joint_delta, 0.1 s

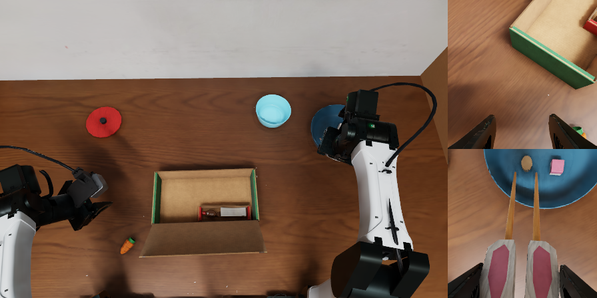R joints -11 101 92 -63 4 12, 388 -342 184, 29 -14 -95, -41 -91 1, 53. L joints 24 79 59 -61 40 75, 273 261 161, 38 -52 -76, -80 -59 1, 39. Camera 78 -32 896, 41 -2 -91, -2 -100 1

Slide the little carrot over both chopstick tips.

R493479503496487494499 L500500500500500500501
